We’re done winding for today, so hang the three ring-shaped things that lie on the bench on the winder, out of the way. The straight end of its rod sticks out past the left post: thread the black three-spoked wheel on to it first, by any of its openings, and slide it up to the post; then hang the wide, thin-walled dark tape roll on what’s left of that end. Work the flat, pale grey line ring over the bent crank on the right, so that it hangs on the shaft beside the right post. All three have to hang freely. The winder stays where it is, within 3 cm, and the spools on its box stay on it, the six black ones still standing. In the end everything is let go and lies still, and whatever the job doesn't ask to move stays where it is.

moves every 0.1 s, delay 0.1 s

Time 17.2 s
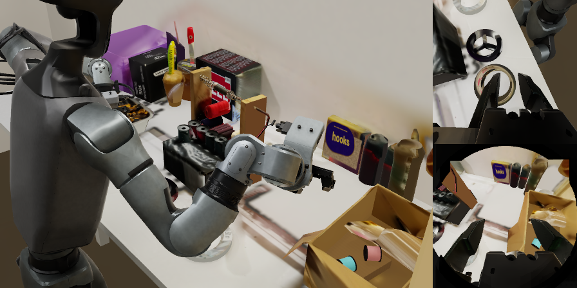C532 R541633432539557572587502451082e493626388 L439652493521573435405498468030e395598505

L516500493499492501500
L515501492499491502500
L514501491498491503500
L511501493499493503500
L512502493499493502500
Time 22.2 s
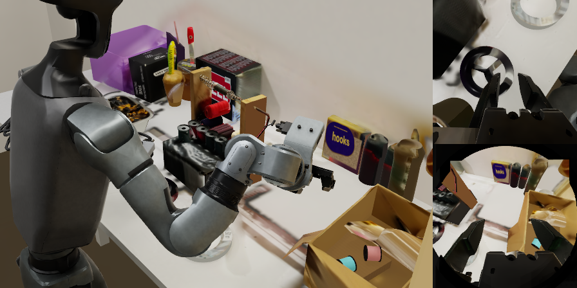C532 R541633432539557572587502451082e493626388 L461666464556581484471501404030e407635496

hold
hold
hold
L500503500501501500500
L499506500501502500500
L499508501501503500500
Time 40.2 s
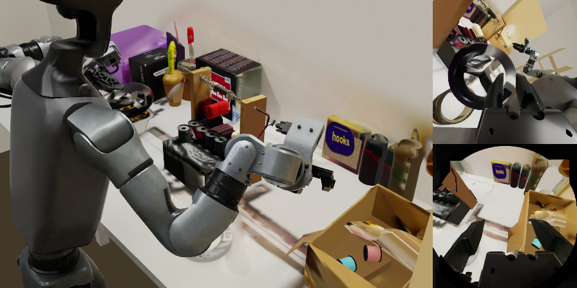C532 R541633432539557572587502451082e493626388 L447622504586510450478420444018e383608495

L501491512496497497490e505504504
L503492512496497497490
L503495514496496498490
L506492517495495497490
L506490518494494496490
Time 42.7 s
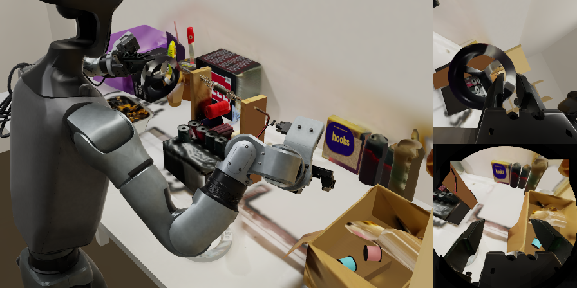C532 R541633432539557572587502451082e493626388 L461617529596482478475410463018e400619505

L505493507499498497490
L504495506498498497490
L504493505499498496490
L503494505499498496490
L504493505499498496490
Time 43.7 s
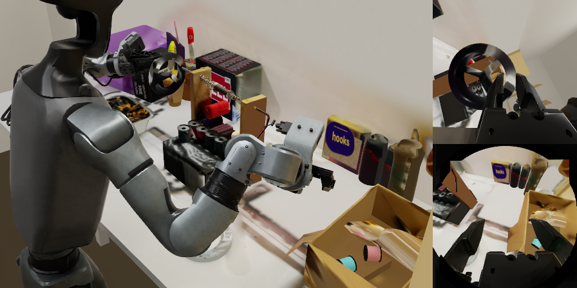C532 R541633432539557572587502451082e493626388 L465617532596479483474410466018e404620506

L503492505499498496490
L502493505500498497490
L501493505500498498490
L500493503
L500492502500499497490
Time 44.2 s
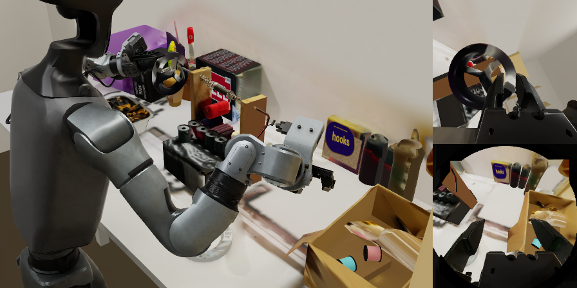C532 R541633432539557572587502451082e493626388 L466617533596477485473410467018e406622506

L499492502501499496490
L499491501501500497490
L499493501
L500495500
L500497500
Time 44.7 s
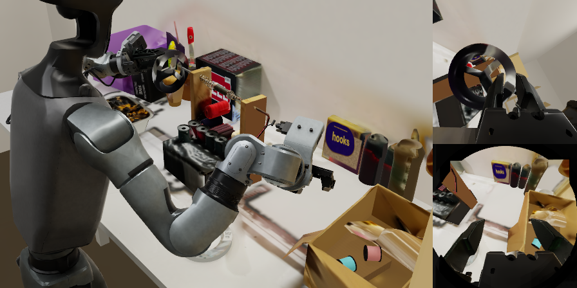C532 R541633432539557572587502451082e493626388 L466615533596475485472410466018e406622506

L500498500
hold
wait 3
L502500497501502499490
L503500494502505498490
L507503489503506498490
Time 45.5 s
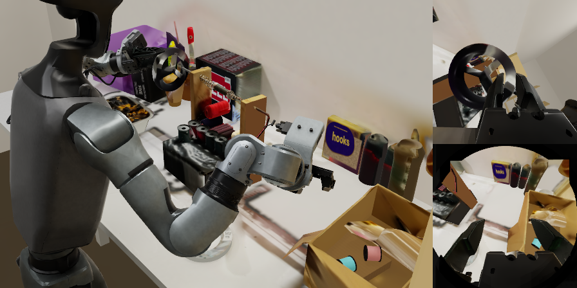C532 R541633432539557572587502451082e493626388 L466614533595473484469411466018e407622506

L508507488503505499490
L508506488503504499490
L509505488503504499490
L509505488502504499490
L509505488502504498490
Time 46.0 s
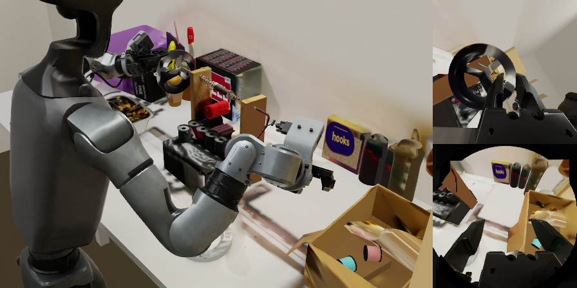C532 R541633432539557572587502451082e493626388 L470614528593471476464414465018e408623506

L506505492
L506505493502502499490
L506505492502502499490
L507506491502503499490
L506505493
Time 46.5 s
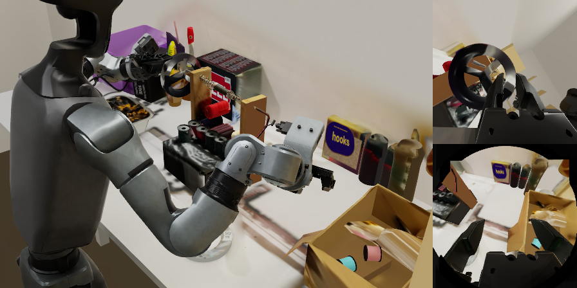C532 R541633432539557572587502451082e493626388 L472615525591469472460416464018e410624506

L506507495501502500490
L505508496
L505509497501501499490
L504509498
L504509498
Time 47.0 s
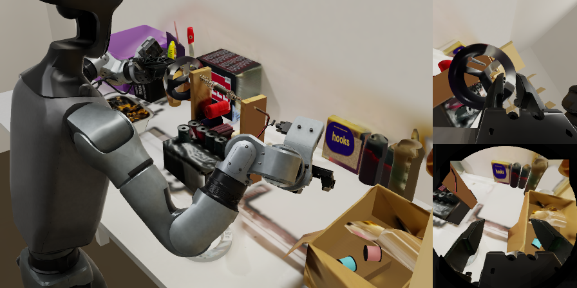C532 R541633432539557572587502451082e493626388 L474617523589468469458417464018e411625505

L504508498
L504509498501501500490
L504509498
L504509498
L503508498
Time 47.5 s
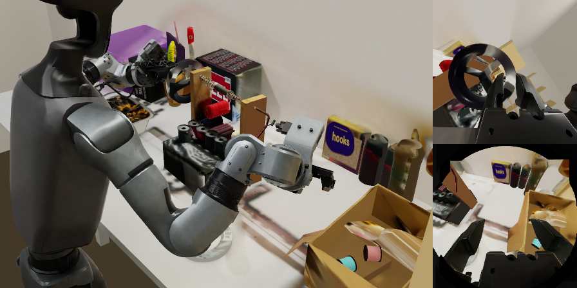C532 R541633432539557572587502451082e493626388 L475619523589467468457418463018e412626505

L503507498
L504508498500501500490
L504508498
L504509498
L504509498
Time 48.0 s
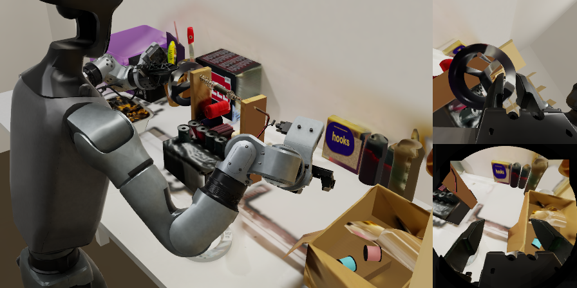C532 R541633432539557572587502451082e493626388 L476620523588467467456418463018e413627505

L503507498
L503505499
L503505499
L502505499
L502505499
L502505499
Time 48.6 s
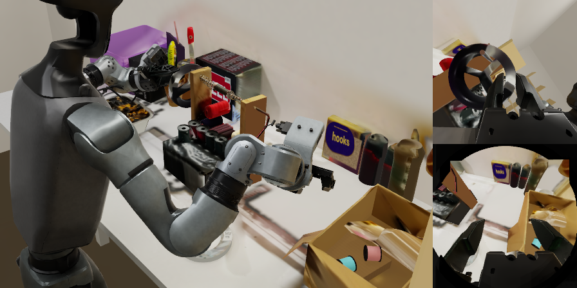C532 R541633432539557572587502451082e493626388 L477621522588466467455419463018e414627505

L502505499
L502504499
L501503499
L501502499
L500502499
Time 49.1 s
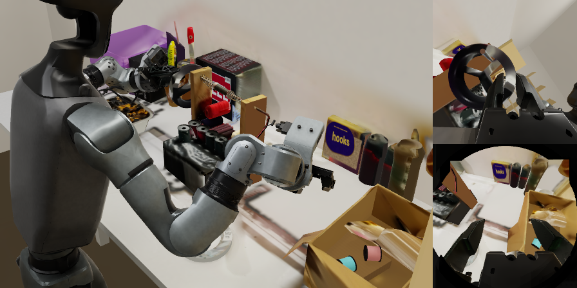C532 R541633432539557572587502451082e493626388 L477621522588466467455419463018e414627505

hold
L500501499500501500514
L500501500500501500511
L500500501500500500508
L499495501
L499495501
L499496500
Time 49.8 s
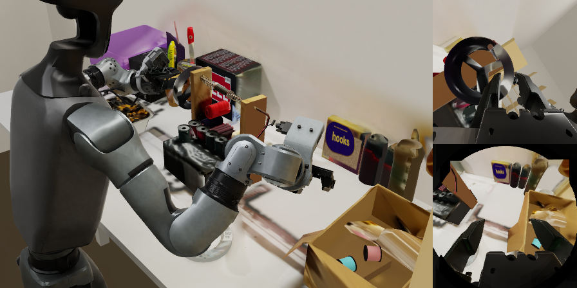C532 R541633432539557572587502451082e493626388 L477623522589468467457418463027e414627505

L496498502
L494500503
L493502504
L494506504
L494506503
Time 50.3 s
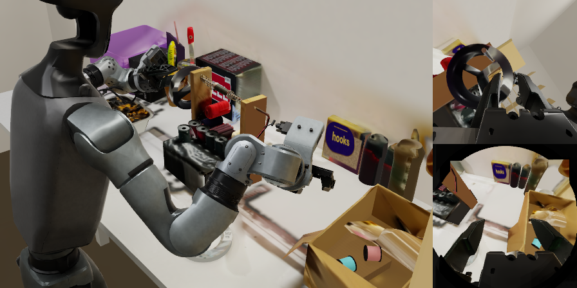C532 R541633432539557572587502451082e493626388 L476621523588466466454419463027e414627505

L495506503
L496506503
L496506503
L495506503
L495506503
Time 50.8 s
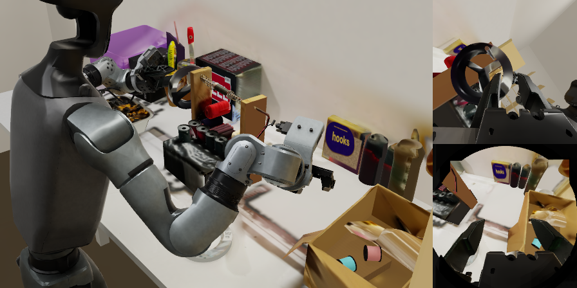C532 R541633432539557572587502451082e493626388 L474622523588466466454419463027e413626505

L495506503
L495506503
L495506503
L495506503
L495507503
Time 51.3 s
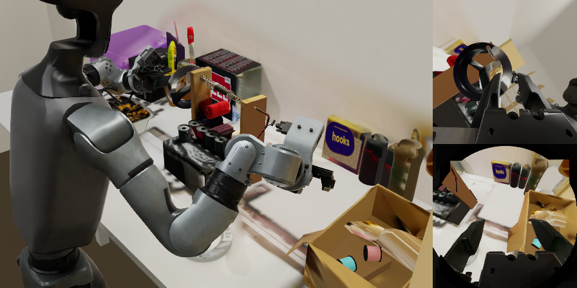C532 R541633432539557572587502451082e493626388 L472623524588466466454419463027e412626505

L496506503
L498506502
L499505501
L499504501
L499504501
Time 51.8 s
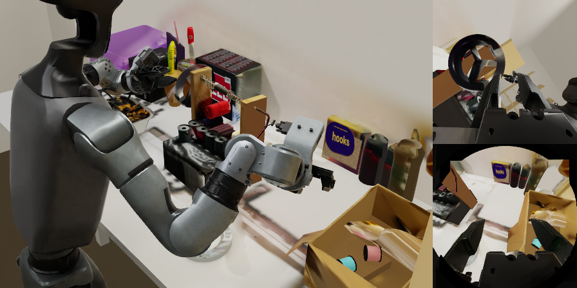C532 R541633432539557572587502451082e493626388 L471623525588466467454419463027e412625505

L499504501
L499504501
L500502500
L500501500
hold
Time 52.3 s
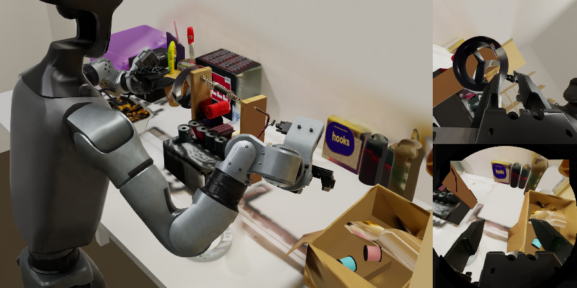C532 R541633432539557572587502451082e493626388 L471624525588467467456418463027e412625505

hold
hold
L495503498505501502500
L491506496510501504500
L488509494513501505500
L488508492513501504500
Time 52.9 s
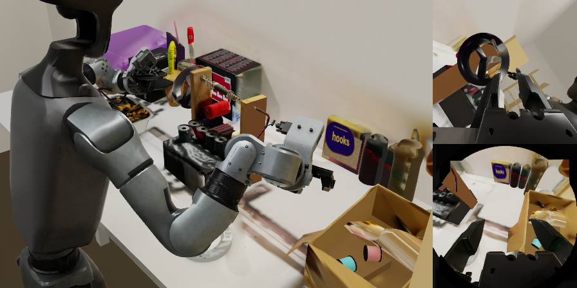C532 R541633432539557572587502451082e493626388 L469626524589473464459419458027e409625505

L489507493513501504500
L489507493514501504500
L493504495510500503500
L493504495509500503500
L492504494510500503500
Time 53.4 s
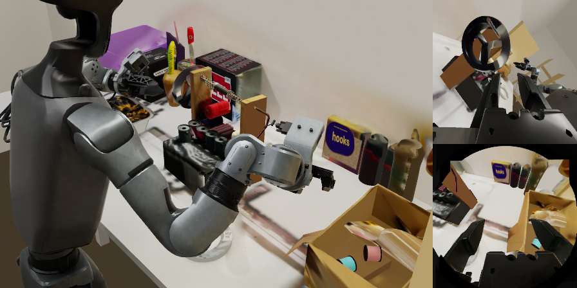C532 R541633432539557572587502451082e493626388 L464629521590486460464424446027e403624504

L490506493512501504500
L493504494510501502500
L493505494510500502500
L492507493510500503500
L491508491512500504500
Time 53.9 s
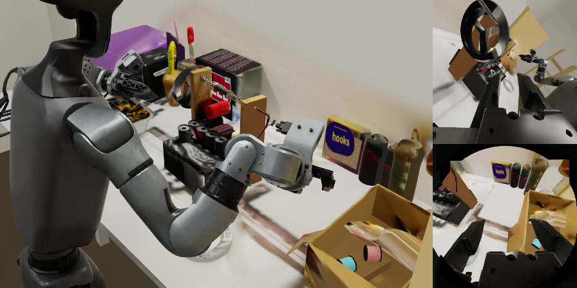C532 R541633432539557572587502451082e493626388 L460632517590498457468430436027e397623501

L493505493511501503500
L493506493511501503500
L492507493511501503500
L491508491511500504500
L492507491511500503500
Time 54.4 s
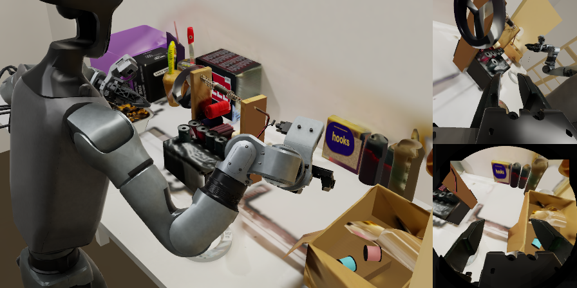C532 R541633432539557572587502451082e493626388 L457635513589509456471437427027e392622498

L493507491511501503500
L494508491511501503500
L493509491511500503500
L493509491511500503500
L495506495508500501500
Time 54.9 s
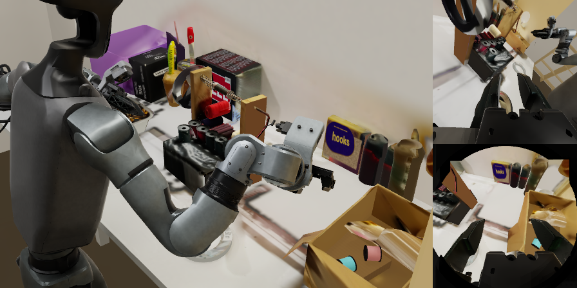C532 R541633432539557572587502451082e493626388 L453639507587523457474448419027e386621494

L495506495508500502500
L494508494508500503500
L492510491510501504500
L493510491511501503500
L492511491511501503500
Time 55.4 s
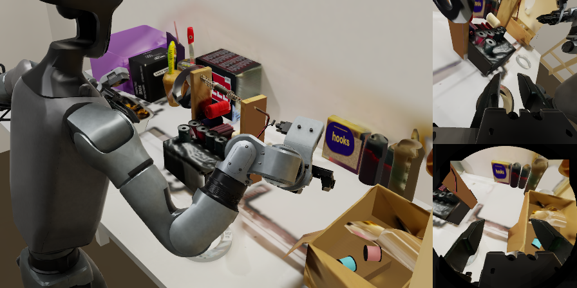C532 R541633432539557572587502451082e493626388 L451642503585532458474457413027e383620491

L492511491512501503500
L492511492512501504500
L493509493511500503500
L493509494510500503500
L493509494510500503500
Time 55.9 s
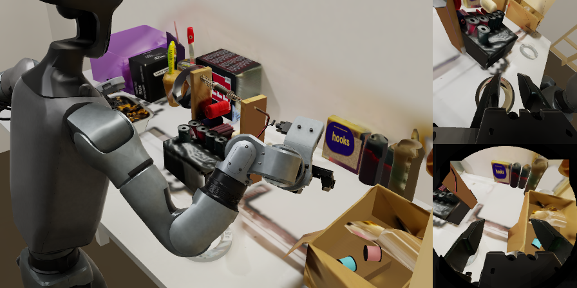C532 R541633432539557572587502451082e493626388 L449646497582543462474470408027e379619486

L493510495510501504500
L493509495510501503500
L494507497508500503500
L494507497507500502500
L494507497507500503500
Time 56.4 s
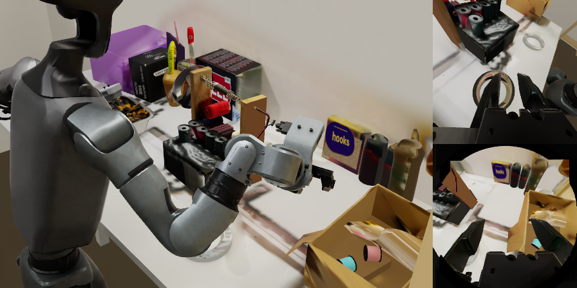C532 R541633432539557572587502451082e493626388 L447649494579552467473481406027e377617483

L494508497507500503500
L494507496506500503500
L494507497505500502500
L494507497505500502500
L495506497504500502500
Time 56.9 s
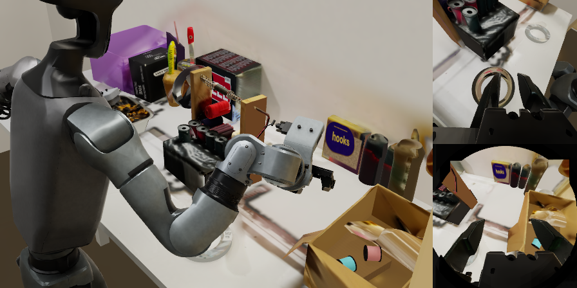C532 R541633432539557572587502451082e493626388 L445651493577557471472490405027e376616481

L495506497504500502500e496493497
L494506497504500503500e496492498
L494507497505500503500
L495506497505500502500
L495506497505500502500
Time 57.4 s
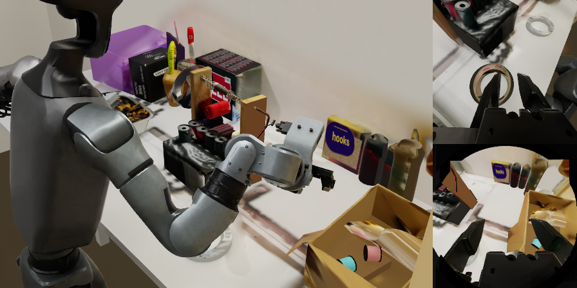C532 R541633432539557572587502451082e493626388 L444653491575561474470495405027e375614480

L494506497504500502500
L494506497504500503500
L494506497504500503500
L495506498503500502500
L495505499
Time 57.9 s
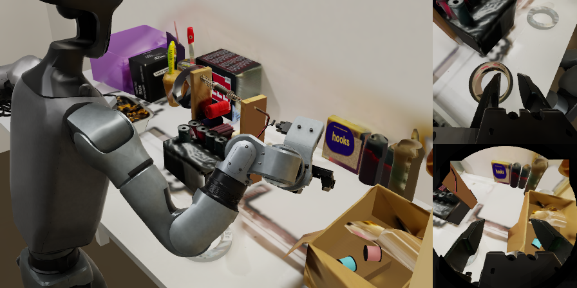C532 R541633432539557572587502451082e493626388 L443654490573565477469501405027e374613479

L496503499e498494500
L496503499e498494500
L496503499
L497502499
L497502499
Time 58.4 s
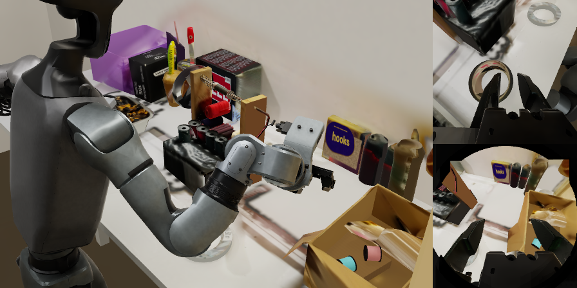C532 R541633432539557572587502451082e493626388 L443655490572566478468503405027e374612479

L498501499
hold
hold
hold
hold
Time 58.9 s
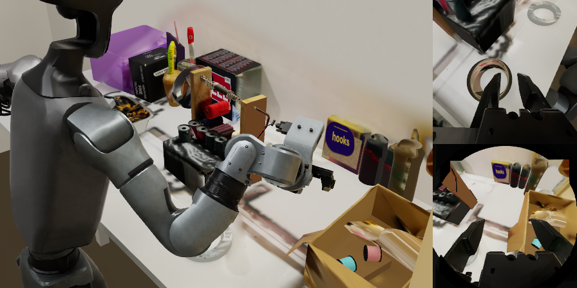C532 R541633432539557572587502451082e493626388 L442656489572566478469502405027e374612479

L500503500
L501505499
L501507498
L501507499
L501505500
L501504501
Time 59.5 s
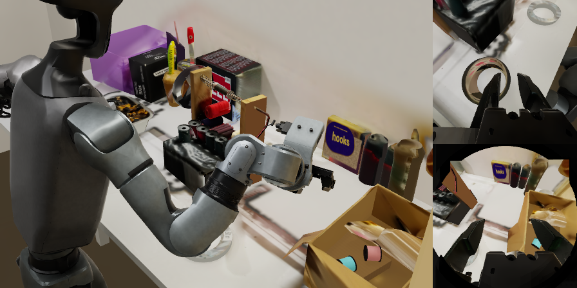C532 R541633432539557572587502451082e493626388 L442658488572565477469501405027e374613479

L501505501
L501505501
L501506501e501498505
L501505501e501498505
L501505500
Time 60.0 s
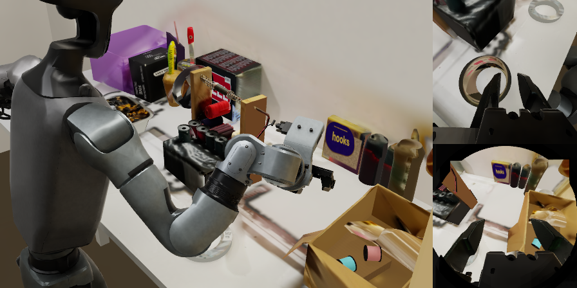C532 R541633432539557572587502451082e493626388 L442659489572565478470501405027e374613479

L500505500
L501506501
L501506501
L501505501
L500503501502500500490
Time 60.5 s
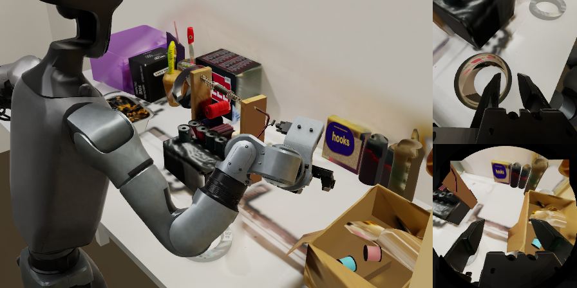C532 R541633432539557572587502451082e493626388 L443662488572565477470501405027e375614480

L501501501502500500490
L501500501501500500494
hold
hold
hold
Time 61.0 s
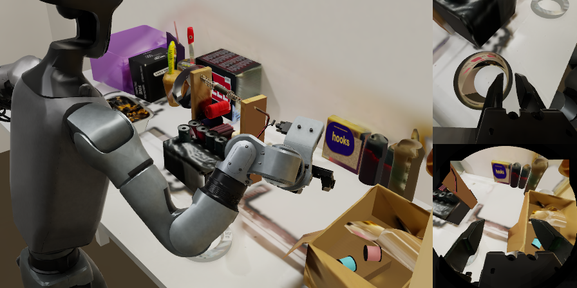C532 R541633432539557572587502451082e493626388 L442663489572566479470501404018e375614480

L501500500501501500481
L500500500501501500481
L500500500500500500491
L500500500500500500491
L500500500500500500491
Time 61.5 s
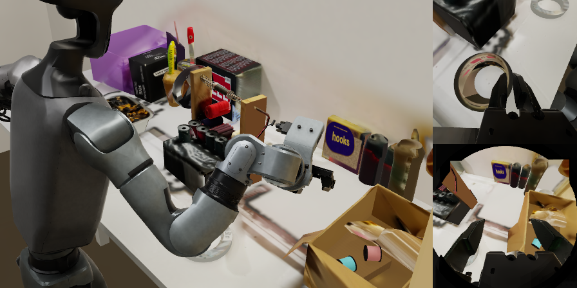C532 R541633432539557572587502451082e493626388 L443662489572566479470502405010e375614480

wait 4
L500494500
L500488501499499500491
L500483502498499499491
L502484501
L503485503495498497491
L503484505493496496491
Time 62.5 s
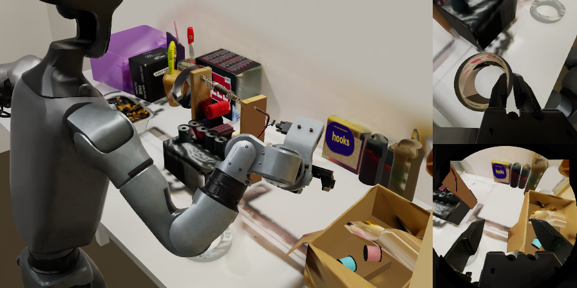C532 R541633432539557572587502451082e493626388 L442658489572565479471501404010e374612480

L503482507490495495491
L501483509489493494491
L501483510487493493491
L501483511487493493491
L502482511487493493491
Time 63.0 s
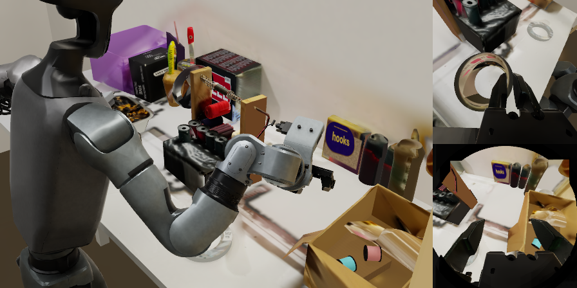C532 R541633432539557572587502451082e493626388 L443652492578556474477488403010e374612479

L502482512488493493491
L501482512487492493491
L500482513487492493491
L499482513487492492491
L499482513488493492491
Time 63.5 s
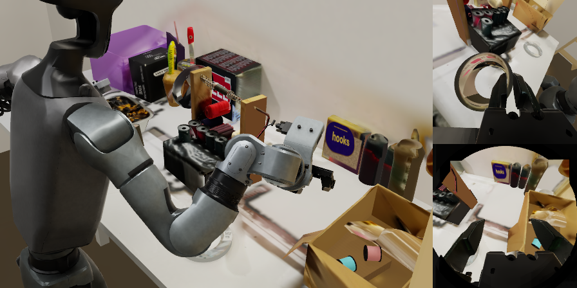C532 R541633432539557572587502451082e493626388 L442646496585545472484472405010e374612479

L500487510492495494491
L500487511492495495491
L499486512491494494491
L498484514489493493491
L499486512492495494491
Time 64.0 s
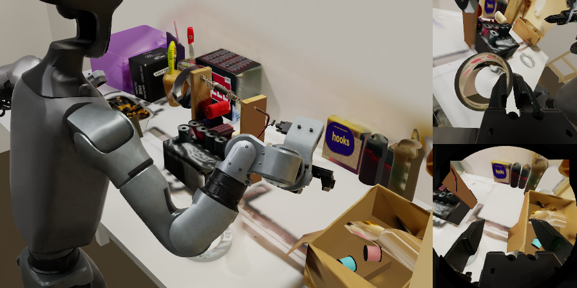C532 R541633432539557572587502451082e493626388 L441642501591533473489458410010e374613480

L499486512492495495491
L499485513491495494491
L499484515489494493491
L499486514491494494491
L500486514492495494491
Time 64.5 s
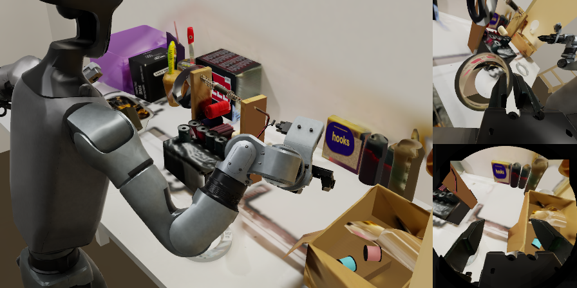C532 R541633432539557572587502451082e493626388 L440638505594523476492446416010e375613481

L500485515492495494491
L501484518491494493491
L500486516491494494491
L502486516491494493491
L503486517491495494491
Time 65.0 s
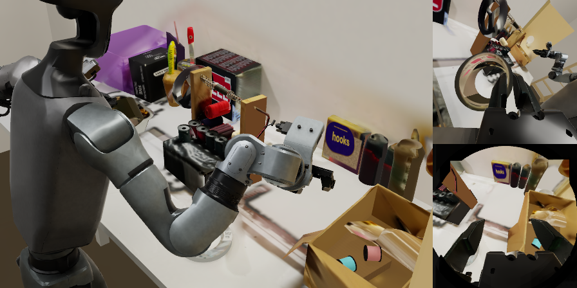C532 R541633432539557572587502451082e493626388 L439634511597514481494436423010e376613484

L504486518491495493491
L503487518491495494491
L502490512494496495491
L503490512494496495491
L506489514493496494491
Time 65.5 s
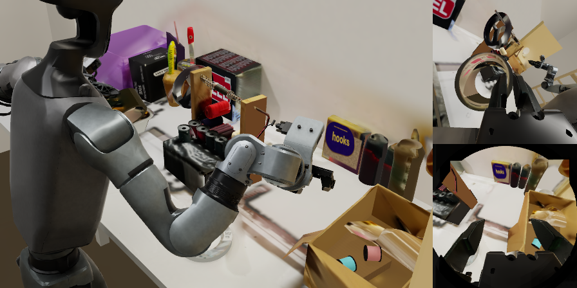C532 R541633432539557572587502451082e493626388 L440631517599506485494428431010e378614487

L507488517492495494491
L507489517492495494491
L506490516493495495491
L507489516493496495491
L508489516493496495491e510511507
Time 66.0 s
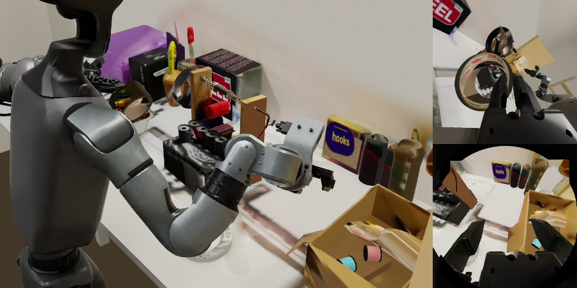C532 R541633432539557572587502451082e493626388 L443629522600498490493421439010e381615490

L509489516493495495491e511514507
L509490515493495495491
L508492516494496496491
L507490514494497495491
L508491513495497496491
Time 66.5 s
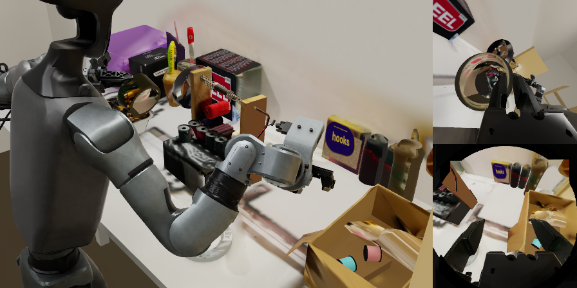C532 R541633432539557572587502451082e493626388 L446627527600492496491416446010e385619493

L509490513495496495491e513512505
L511489514495496494491e516515506
L510489514494496495491
L509492515494496497491
L510490514494497495491
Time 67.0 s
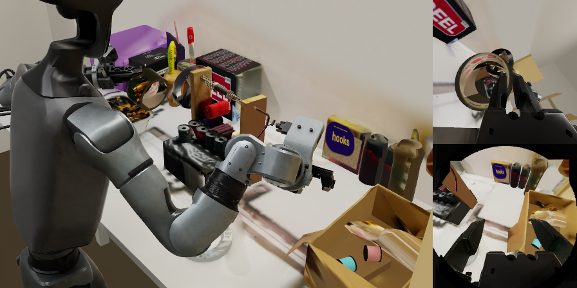C532 R541633432539557572587502451082e493626388 L451625533599487501489412454010e391624496

L511489513494497494491e518510507
L511490512495497495491e519511506
L509490512496497496491
L507492511497497497491
L507492510496498496491
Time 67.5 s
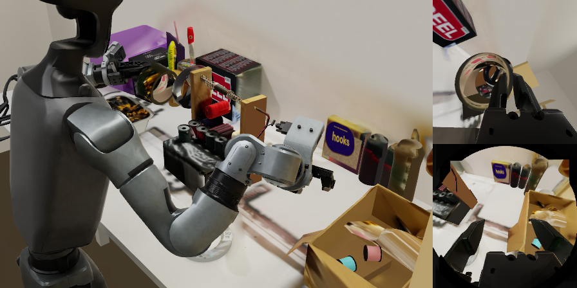C532 R541633432539557572587502451082e493626388 L456624538598483506487409461010e397627499

L508490508497498495491
L508490508497498496491e515505504
L505490506498499496491e513505503
L503491506499499497491
L503492506499499497491
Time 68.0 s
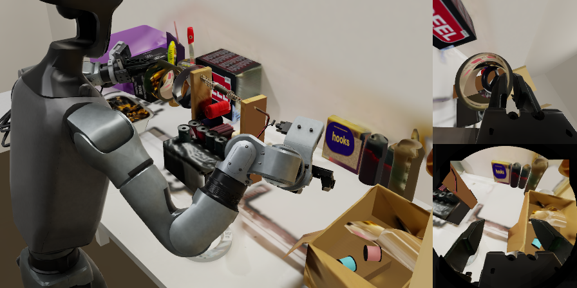C532 R541633432539557572587502451082e493626388 L459624540598481509485407466010e402629500

L505490506499499496491
L505491505499499496491
L505493504499499497491
L505491504499499496491
L505489505499499496491
